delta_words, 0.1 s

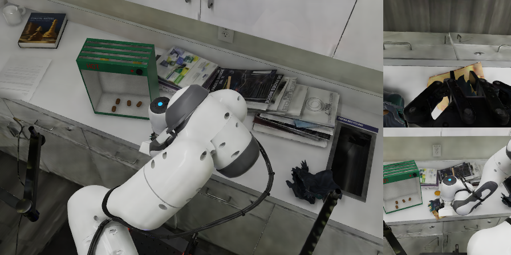R -83 1169 749, 4 99 13, -92 -1 38, 34. Camera 1227, 0 80 60, 100 0 0

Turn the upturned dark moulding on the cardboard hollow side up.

R up 1 tipaway 0 close 33
